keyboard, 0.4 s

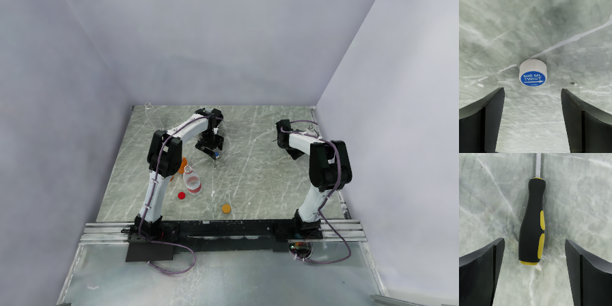R 365 806 514, 72 62 31, 38 2 -92, 63. L -50 819 502, 1 100 1, 48 -1 88, 59. Camera 855, 2 85 52, 100 -2 0

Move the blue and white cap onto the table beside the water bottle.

R> s1 x1 L> w1 x1
